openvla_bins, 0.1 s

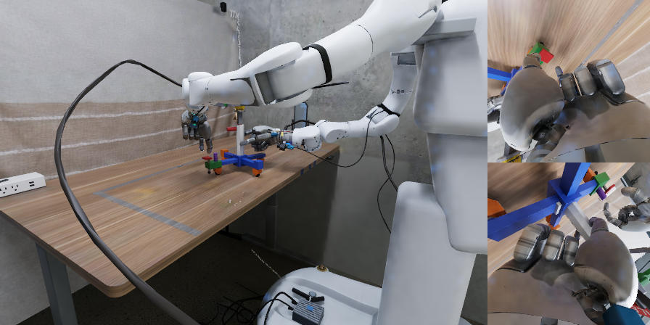R -13 -79 1086, -83 51 -21, 38 25 -89, 28, tips -50 -143 233, -47 -180 234, -20 -142 134, 1 -143 131, 21 -149 123. L -145 -45 990, 0 96 27, -60 -22 77, 40, tips -68 140 220, -68 191 221, -32 149 122, -11 151 120, 9 157 112. Camera 329, 0 -96 -27

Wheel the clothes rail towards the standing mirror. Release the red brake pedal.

128 128 128 128 128 128 1 128 128 128 128 128 128 128 128 128 128 128 128 128 128 128 128 127 128 128 128 128 114 128 128 128 128 128 128 128 128 128 128 128 128 128 128 128
